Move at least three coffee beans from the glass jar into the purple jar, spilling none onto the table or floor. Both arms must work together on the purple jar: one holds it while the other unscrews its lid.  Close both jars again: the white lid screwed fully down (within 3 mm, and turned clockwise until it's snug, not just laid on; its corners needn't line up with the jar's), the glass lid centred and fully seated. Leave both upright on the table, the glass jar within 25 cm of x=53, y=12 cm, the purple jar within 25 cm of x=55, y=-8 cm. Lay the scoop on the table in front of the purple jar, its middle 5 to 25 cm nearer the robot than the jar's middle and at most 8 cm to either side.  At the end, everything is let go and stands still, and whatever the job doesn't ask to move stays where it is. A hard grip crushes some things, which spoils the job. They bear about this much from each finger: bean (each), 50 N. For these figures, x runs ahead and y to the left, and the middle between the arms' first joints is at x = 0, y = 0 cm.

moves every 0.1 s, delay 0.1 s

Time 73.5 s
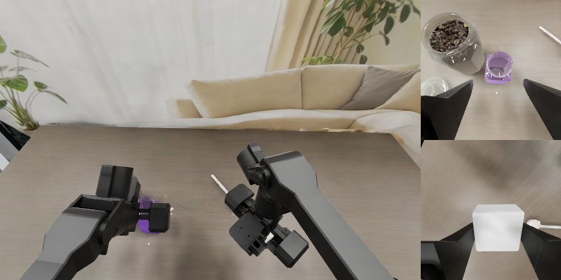C544 R528634305501600499437501578054 L455638319502581559600500496076

L500537493528504499500
L501543498525502499500
L500542500522500499500
L500532500516500499500
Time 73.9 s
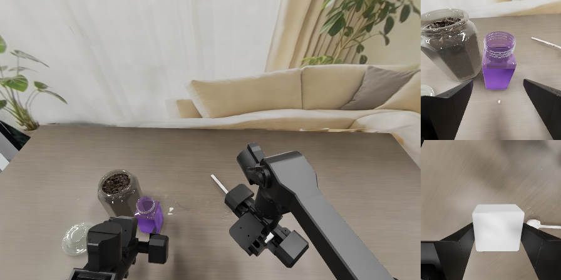C544 R528634305501600499437501578054 L455652316507554584600500491076

L500523499512500499500
L500509501507500499500
L500502500
hold
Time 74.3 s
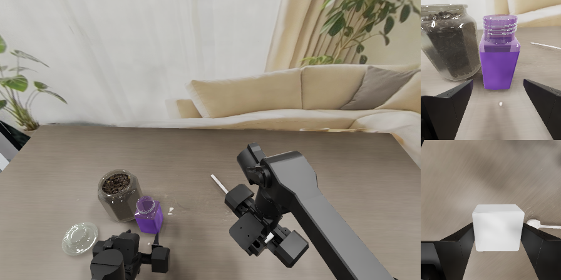C544 R528634305501600499437501578054 L455659317508541591600500491076

hold
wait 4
L500504508503500500500
L501507515506500500500
L502509521509500500500
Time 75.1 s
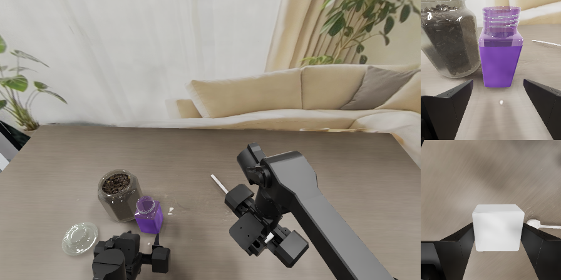C544 R528634305501600499437501578054 L455661318508540591600500491076

L502510523510500499500
L501508520509500499500
L501507517508500499500
L501505509504500500500
